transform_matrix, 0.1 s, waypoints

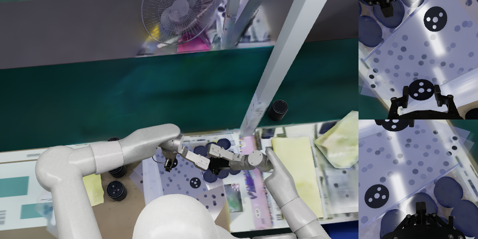R 369 -124 25, 22 71 -67, 96 -29 0, 0. L 375 19 87, 0 0 -100, -92 40 0, 45. Camera 33 -3 1293, 40 -2 -92, -9 -100 -2
right matrix: 0.191 0.957 0.217 0.369 0.642 -0.289 0.710 -0.124 0.742 0.003 -0.670 0.025; gripper: 0.000
left matrix: -0.403 -0.915 0.004 0.375 -0.915 0.403 -0.001 0.019 0.000 -0.005 -1.000 0.087; gripper: 0.045

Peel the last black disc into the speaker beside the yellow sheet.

right matrix: 0.190 0.958 0.216 0.369 0.637 -0.288 0.715 -0.124 0.747 0.002 -0.665 0.023
left matrix: -0.372 -0.928 0.003 0.394 -0.928 0.372 -0.001 0.063 -0.001 -0.003 -1.000 0.094; gripper: 0.039
